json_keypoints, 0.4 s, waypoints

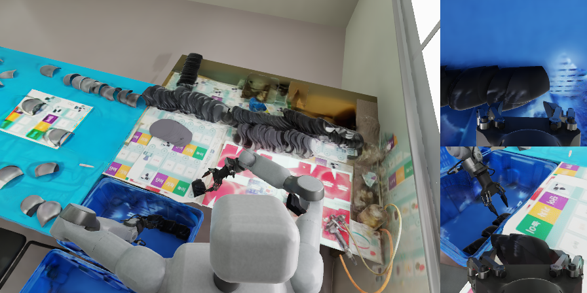R 506 112 82, -18 74 -65, 97 23 -1, 89. L 364 410 -104, 46 -16 -87, 35 94 1, 72. Camera -88 24 1332, 56 0 -83, 2 -100 1
{"right": {"points": [528.1, 23.6, 159.8, 453.3, 99.5, 82.2, 559.3, 125.0, 81.6]}, "left": {"points": [308.4, 429.7, 0.4, 379.9, 453.2, -103.8, 348.1, 367.0, -104.5]}}

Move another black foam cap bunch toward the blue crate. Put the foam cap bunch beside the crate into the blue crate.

{"right": {"points": [548.6, -6.5, 204.4, 471.0, 52.4, 115.5, 574.7, 87.2, 115.3]}, "left": {"points": [323.0, 417.8, 68.3, 395.5, 433.4, -37.3, 351.8, 349.2, -37.1]}}
